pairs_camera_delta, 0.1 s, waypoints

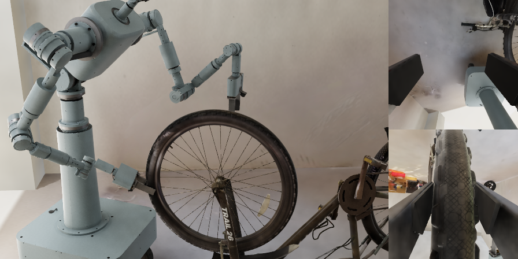R -186 263 2030, 90 43 11, 2 -28 96, 48. L 197 -94 2248, -1 94 34, -34 32 -89, 88. Camera 1570, 0 -94 -34

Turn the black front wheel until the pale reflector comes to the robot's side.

R: position x=-5 y=-23 z=-7 rotation rx=+1.3 ry=+0.2 rz=-1.0 grip=-2 | L: position x=+0 y=+0 z=+0 rotation rx=+0.0 ry=+0.0 rz=+0.1 grip=-1
